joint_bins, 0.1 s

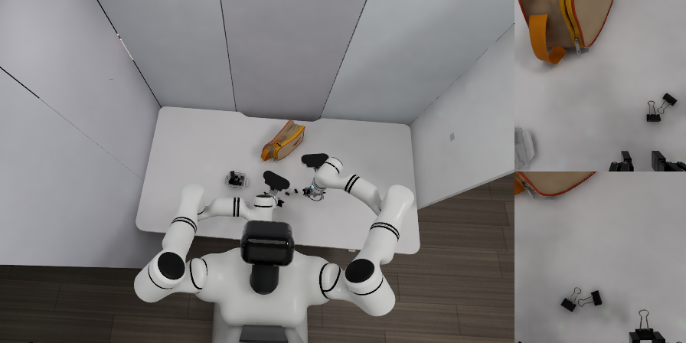R joints 51 87 -140 -77 -113 -73 225, 325 -196 65, 0 0 -100, 12 -99 0, 18. L joints -61 -119 144 83 149 77 -245, 305 -42 66, 32 -15 -94, -43 -90 0, 27. Camera 15 12 1276, 32 2 -95, 4 -100 0

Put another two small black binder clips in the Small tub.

127 126 128 128 129 128 127 0 123 130 132 127 123 124 124 110
